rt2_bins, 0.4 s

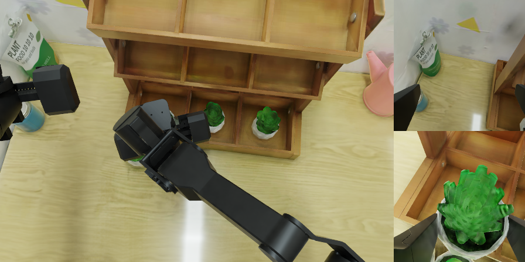R 361 111 111, 65 18 -74, 29 -96 1, 53. L 339 295 349, 77 15 -62, 18 -98 0, 86. Camera 123 23 764, 32 1 -95, 4 -100 0

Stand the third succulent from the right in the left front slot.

0 144 136 115 128 127 126 119 128 128 128 128 128 128 0
